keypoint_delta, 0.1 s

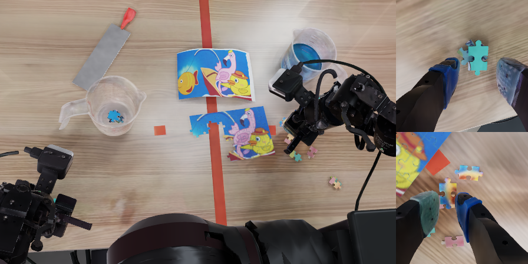R 316 813 302, -15 98 13, 61 -2 79, 12. L -111 837 140, 7 98 20, 95 0 -31, 28. Camera 853, 16 93 32, 99 -17 0

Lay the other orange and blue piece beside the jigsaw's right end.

R531500499499499500492500495 L500500500496500501504500499
